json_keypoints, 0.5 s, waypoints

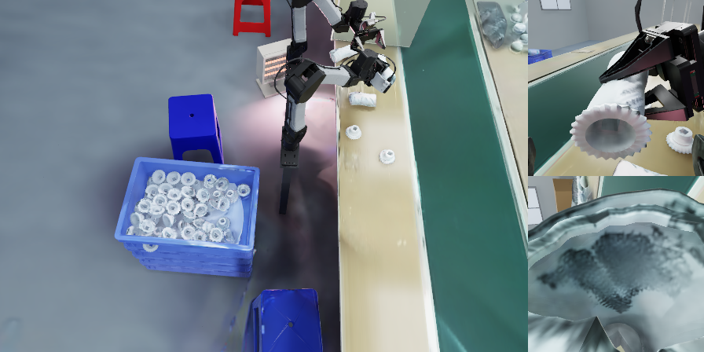R 371 32 205, 74 54 -39, -32 -22 -92, 56. L 331 136 224, 43 -90 -1, -90 -43 3, 98. Camera -53 -1111 1389, -3 46 -89, 100 7 0
{"right": {"points": [281.5, -32.8, 252.3, 383.0, 40.5, 239.9, 358.4, 23.5, 170.1]}, "left": {"points": [279.0, 244.7, 225.4, 277.2, 111.0, 225.3, 383.9, 161.8, 222.0]}}

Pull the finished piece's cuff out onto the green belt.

{"right": {"points": [277.3, -34.3, 274.4, 371.8, 38.0, 251.3, 360.2, 34.4, 218.6]}, "left": {"points": [283.3, 242.8, 233.8, 278.2, 109.1, 233.2, 386.1, 157.3, 232.9]}}
